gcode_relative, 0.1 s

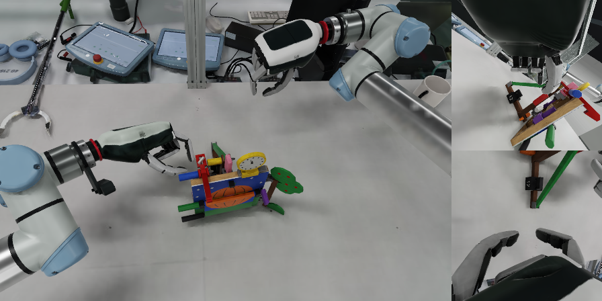R 721 -157 225, -22 38 -90, -15 90 42, 27, tips 25 109 203, 29 148 205, 11 102 144, -14 105 142, -31 108 141. L 539 34 167, -38 -78 -50, 90 -45 0, 24, tips -29 101 209, -31 139 211, -15 98 148, 10 103 143, 26 109 141. Camera 189 -13 804, 52 -6 -85, -5 -100 4

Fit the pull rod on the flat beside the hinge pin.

T1 G91 G1 X0.0 Y0.0 Z0.0 A0.0 B0.0 C0.0 S30.5
T2 G91 G1 X-2.4 Y-4.3 Z-3.7 A-0.1 B0.0 C-0.2 S30.8
